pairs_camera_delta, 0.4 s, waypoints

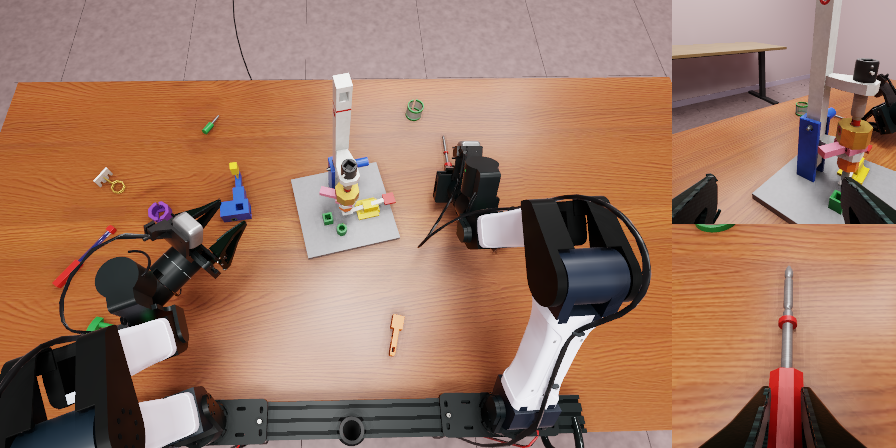R 258 -121 889, -2 -56 83, 100 -1 2, 15. L -181 -12 657, 64 -71 29, 77 59 -24, 59. Camera 795, 1 -37 -93

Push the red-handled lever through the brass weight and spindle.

R: position x=+1 y=-7 z=-44 rotation rx=-0.5 ry=+0.0 rz=-0.1 grip=-15 | L: position x=+20 y=-22 z=+27 rotation rx=-3.4 ry=-1.1 rz=+8.7 grip=-1
